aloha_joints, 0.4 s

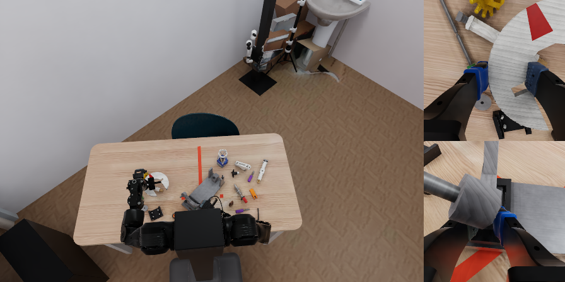R joints 12 32 -70 72 25 -5 24, 205 21 46, 55 71 -44, 78 -62 -1, 16. L joints -21 -34 11 73 -38 5 65, 326 274 93, 32 3 -95, 11 -99 1, 39. Camera -162 -38 1334, 50 -3 -86, -8 -100 -1
[-0.368, -0.590, 0.187, 1.278, -0.659, 0.092, 1.140, 0.41, 0.210, 0.551, -1.217, 1.259, 0.441, -0.092, 0.413, 0.17]

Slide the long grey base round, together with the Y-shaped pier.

[-0.368, -0.590, 0.187, 1.278, -0.659, 0.092, 1.140, 0.00, 0.216, 0.613, -1.182, 1.264, 0.388, 0.032, 0.439, 0.00]
